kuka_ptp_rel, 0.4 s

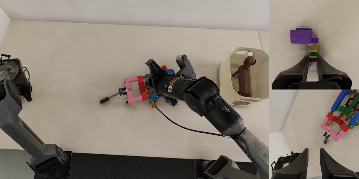R joints 43 75 -73 3 49 86, 261 -38 306, 47 47 -75, -52 -54 -66, 19. L joints 27 121 -73 17 50 -108, 292 527 16, -14 20 -97, 80 60 1, 14. Camera -3 0 878, 37 2 -93, 6 -100 0

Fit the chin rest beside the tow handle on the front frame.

R: GRIP(18.3)
L: PTP_REL {A1 -0.31, A2 -2.48, A3 -1.12, A4 -0.43, A5 3.11, A6 1.80}
L: GRIP(0.0)
